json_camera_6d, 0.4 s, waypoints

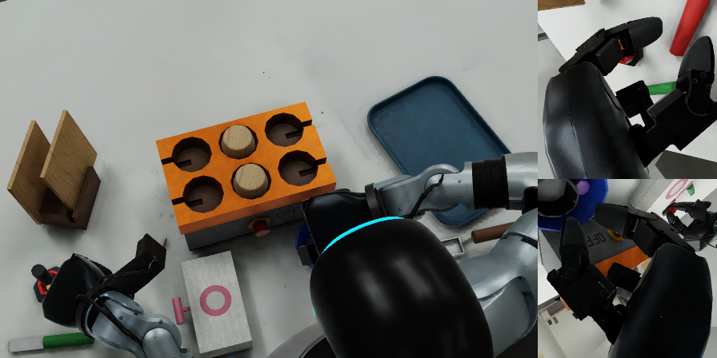R 84 84 941, -14 6 99, -84 52 -15, 17, tips 13 74 130, 13 95 130, -36 41 63. L -216 151 936, 21 23 95, 76 58 -31, 29, tips 3 -69 130, 4 -103 130, -41 -45 60. Camera 950, 0 -43 -90
{"right": {"position": [0.084, 0.084, 0.941], "rotation": [0.526, 0.850, 0.026, -0.839, 0.524, -0.151], "gripper": 0.017, "thumb": [0.013, 0.074, 0.130], "index": [0.013, 0.095, 0.130], "middle": [-0.036, 0.041, 0.063]}, "left": {"position": [-0.216, 0.151, 0.936], "rotation": [0.620, -0.783, 0.056, 0.757, 0.577, -0.308], "gripper": 0.029, "thumb": [0.003, -0.069, 0.130], "index": [0.004, -0.103, 0.130], "middle": [-0.041, -0.045, 0.060]}}

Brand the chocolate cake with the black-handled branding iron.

{"right": {"position": [0.082, 0.084, 0.929], "rotation": [0.520, 0.854, 0.013, -0.840, 0.515, -0.172], "gripper": 0.023, "thumb": [0.013, 0.076, 0.129], "index": [0.014, 0.093, 0.129], "middle": [-0.036, 0.041, 0.063]}, "left": {"position": [-0.280, 0.108, 0.884], "rotation": [0.643, -0.751, -0.152, 0.685, 0.652, -0.326], "gripper": 0.042, "thumb": [0.003, -0.067, 0.130], "index": [0.003, -0.105, 0.131], "middle": [-0.041, -0.045, 0.060]}}
